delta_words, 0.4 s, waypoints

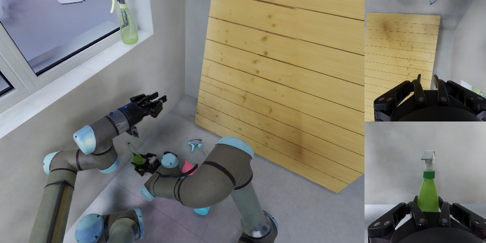R -265 1003 575, -84 21 50, 51 1 86, 60. L -89 509 563, 66 10 75, -75 13 64, 41. Camera 1083, 0 76 65, 100 0 0

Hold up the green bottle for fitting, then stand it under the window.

R down 10 tipaway 0 close 39 L down 1 tipaway 0 open 1
